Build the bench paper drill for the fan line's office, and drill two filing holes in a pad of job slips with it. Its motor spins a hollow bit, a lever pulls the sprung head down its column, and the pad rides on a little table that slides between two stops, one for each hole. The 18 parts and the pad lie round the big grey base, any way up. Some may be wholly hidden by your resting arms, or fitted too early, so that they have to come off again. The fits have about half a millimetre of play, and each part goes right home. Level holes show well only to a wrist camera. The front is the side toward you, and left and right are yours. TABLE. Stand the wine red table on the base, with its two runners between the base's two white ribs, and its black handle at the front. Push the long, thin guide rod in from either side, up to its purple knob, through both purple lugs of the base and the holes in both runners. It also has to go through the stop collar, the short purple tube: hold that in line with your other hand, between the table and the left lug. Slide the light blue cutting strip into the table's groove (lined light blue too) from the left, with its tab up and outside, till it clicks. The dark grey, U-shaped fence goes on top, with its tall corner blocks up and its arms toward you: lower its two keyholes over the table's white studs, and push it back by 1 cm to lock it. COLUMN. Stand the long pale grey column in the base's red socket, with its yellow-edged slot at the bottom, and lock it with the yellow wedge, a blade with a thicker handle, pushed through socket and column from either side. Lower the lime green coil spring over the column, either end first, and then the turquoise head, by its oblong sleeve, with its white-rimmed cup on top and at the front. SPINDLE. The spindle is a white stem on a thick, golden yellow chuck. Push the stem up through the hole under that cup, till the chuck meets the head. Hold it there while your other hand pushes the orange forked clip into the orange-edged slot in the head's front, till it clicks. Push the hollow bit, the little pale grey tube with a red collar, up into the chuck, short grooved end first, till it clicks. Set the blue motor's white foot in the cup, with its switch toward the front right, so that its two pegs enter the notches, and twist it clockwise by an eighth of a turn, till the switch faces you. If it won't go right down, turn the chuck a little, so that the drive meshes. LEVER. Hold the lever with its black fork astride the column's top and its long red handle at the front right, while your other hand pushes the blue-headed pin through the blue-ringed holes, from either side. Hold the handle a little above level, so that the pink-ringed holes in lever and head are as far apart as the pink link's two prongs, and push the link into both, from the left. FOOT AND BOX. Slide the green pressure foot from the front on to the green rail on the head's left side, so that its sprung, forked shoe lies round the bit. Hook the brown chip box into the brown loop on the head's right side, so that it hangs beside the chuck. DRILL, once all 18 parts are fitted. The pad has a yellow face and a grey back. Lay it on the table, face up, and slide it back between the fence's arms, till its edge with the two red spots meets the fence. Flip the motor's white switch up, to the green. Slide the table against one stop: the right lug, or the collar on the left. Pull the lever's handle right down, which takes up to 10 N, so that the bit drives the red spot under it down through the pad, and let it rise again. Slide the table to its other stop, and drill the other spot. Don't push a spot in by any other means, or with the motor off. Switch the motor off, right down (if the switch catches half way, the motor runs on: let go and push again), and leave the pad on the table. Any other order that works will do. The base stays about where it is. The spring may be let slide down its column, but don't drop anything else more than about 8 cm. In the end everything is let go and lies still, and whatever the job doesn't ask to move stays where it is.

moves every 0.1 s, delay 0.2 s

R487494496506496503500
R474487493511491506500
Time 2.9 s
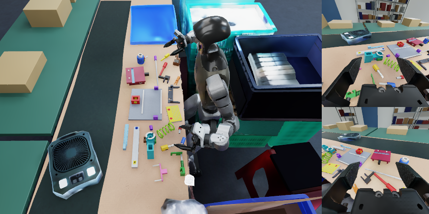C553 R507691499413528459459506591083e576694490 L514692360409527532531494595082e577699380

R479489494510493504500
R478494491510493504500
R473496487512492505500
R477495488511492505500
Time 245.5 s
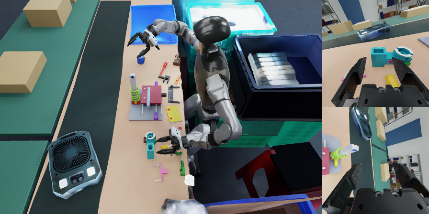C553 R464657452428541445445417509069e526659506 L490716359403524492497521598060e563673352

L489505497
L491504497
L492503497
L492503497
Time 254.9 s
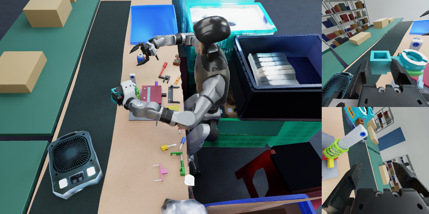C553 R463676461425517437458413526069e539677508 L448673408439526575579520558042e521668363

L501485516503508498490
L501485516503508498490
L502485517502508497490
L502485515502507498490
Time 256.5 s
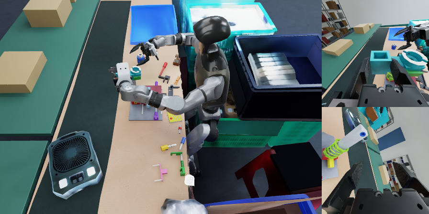C553 R463676461425517437458413526069e539677508 L452661425470527591595510528042e511659376

L508491513501507497490
L510492514501507497490
L512491516501509498490
L512491516501509497490
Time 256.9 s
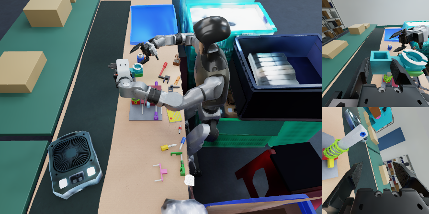C553 R463676461425517437458413526069e539677508 L454660429477528593597508521042e509657379

L511491515502508497490
L509491513501507498490
L507492510501505499490
L507494509501505499490
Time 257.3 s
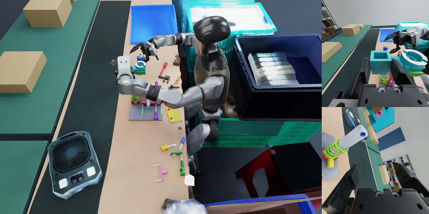C553 R463676461425517437458413526069e539677508 L457659432486528595599505513042e509656381

L507497508501504499490
L508499509501505498490
L508499509501505498490
L508498509501505498490
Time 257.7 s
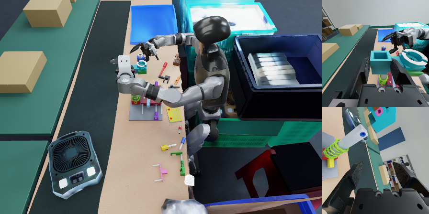C553 R463676461425517437458413526069e539677508 L458660434489528595599505510042e508656382

L507498508501504498490
L507499508501504498490
L507499509502504499490
L508498510502505499490
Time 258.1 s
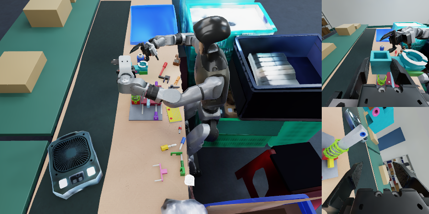C553 R463676461425517437458413526069e539677508 L459661434491529595600503508042e508657382

L508497510502505499490
L508496509502505498490
L508497509502504498490
L508497509501504498490
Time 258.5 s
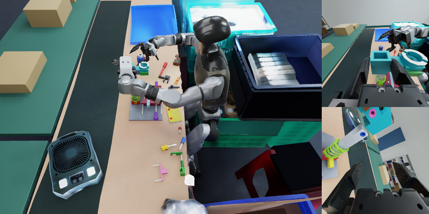C553 R463676461425517437458413526069e539677508 L460662436494529596600503505042e508658382

L508497509501505498490
L506495507502504498490
L505494506502503498490
L504493506
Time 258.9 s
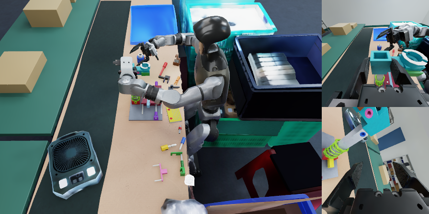C553 R463676461425517437458413526069e539677508 L462664437497529596600502502042e508659383

L504493506
L504493506
L504493506502502499490
L503494504
L502496503
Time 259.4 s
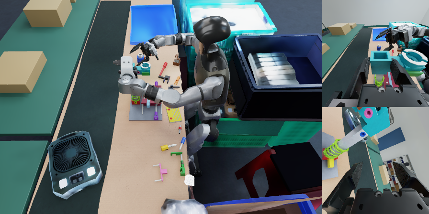C553 R463676461425517437458413526069e539677508 L462663438498528596600501501042e508659383

L502497502
L501499501
hold
hold
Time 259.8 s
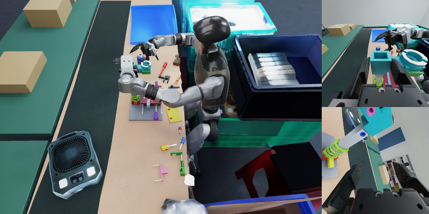C553 R463676461425517437458413526069e539677508 L463662438499527596600501500042e508658383

hold
hold
L500500500502501500490
hold
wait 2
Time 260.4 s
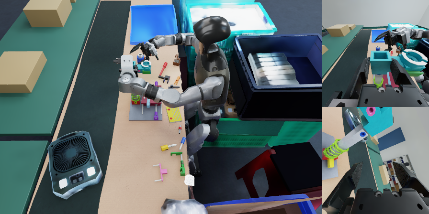C553 R463676461425517437458413526069e539677508 L463662438500527596600501500042e508659384

hold
L500501500
L500502500
L500504500
L500505500
L500505500
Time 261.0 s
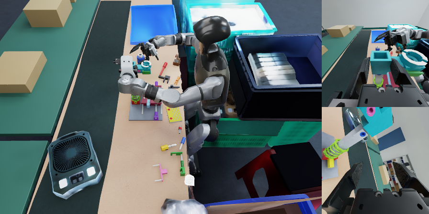C553 R463676461425517437458413526069e539677508 L463663438500526597600501500042e508659384

L501503501
L501504501
L501504501
L500505501
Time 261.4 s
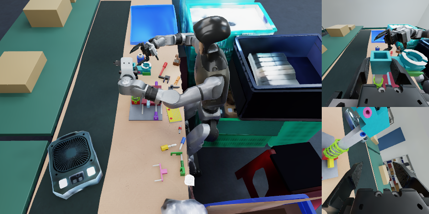C553 R463676461425517437458413526069e539677508 L463664438501525597600500499042e508660383

L500504501
L500504501
L500505501
L500506501
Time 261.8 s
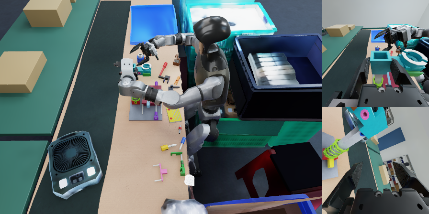C553 R463676461425517437458413526069e539677508 L463666438501525597600501499042e508661383

L500506500
L500503500
L500502501
hold
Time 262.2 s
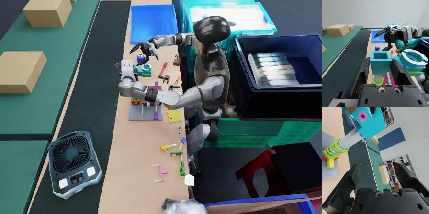C553 R463676461425517437458413526069e539677508 L463667438501525597600500499042e508662383

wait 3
L500504500
L500507500
L500508500
L500507500
L500506500
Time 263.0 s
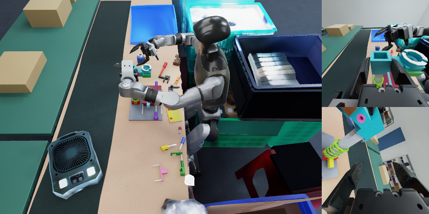C553 R463676461425517437458413526069e539677508 L463669438501525597600501499042e508662383

L500506500
L500507500
L500507500
L501507501
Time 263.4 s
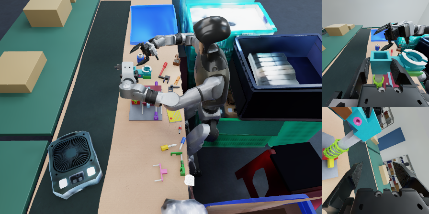C553 R463676461425517437458413526069e539677508 L463671438500525597600501499042e508664383

L501506500
L500506500
L500506500
L500507500
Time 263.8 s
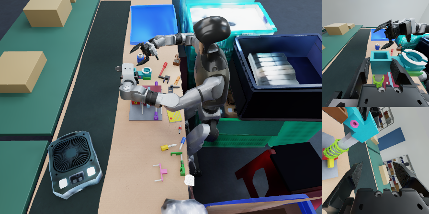C553 R463676461425517437458413526069e539677508 L463672438501526597600501499042e508665383

L500508499
L500505500
L500502500
hold
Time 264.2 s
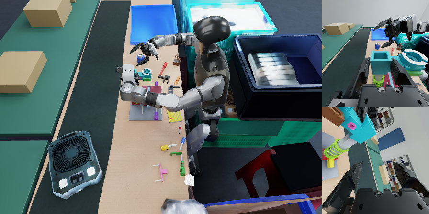C553 R463676461425517437458413526069e539677508 L463674438501526597600501499042e508666383

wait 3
L500506500
L500511500
L500513500
L500512500
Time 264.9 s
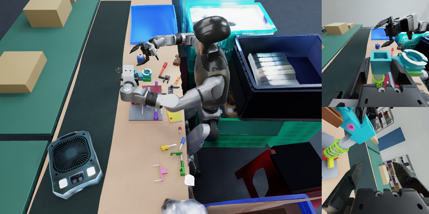C553 R463676461425517437458413526069e539677508 L463676438501526597600501499042e508667384

L500511500
L500511500
L499510500
L500509500
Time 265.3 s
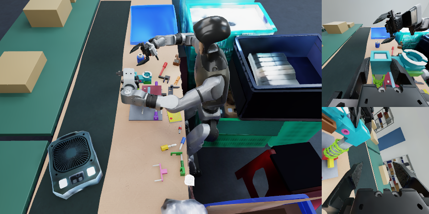C553 R463676461425517437458413526069e539677508 L463680438500526597600501499042e508669384

L500509499
L500510500
L500508500
L500507500
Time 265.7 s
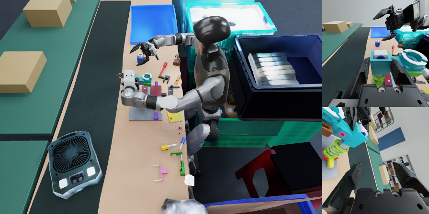C553 R463676461425517437458413526069e539677508 L463683438500525597600501499042e508670385

L500508499
L500506500
L500506499
L501506500
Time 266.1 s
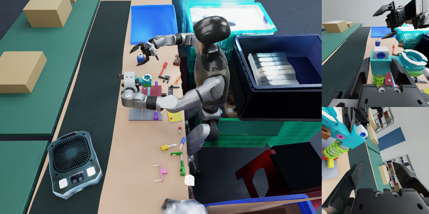C553 R463676461425517437458413526069e539677508 L463685438501525597600501499042e508671386

L500507500
L500507500
L500507500
L501507500
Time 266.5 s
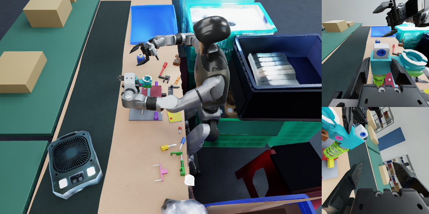C553 R463676461425517437458413526069e539677508 L463686438501525597600501499042e509672387

L501508499
L501506500
L500504500
L500502500
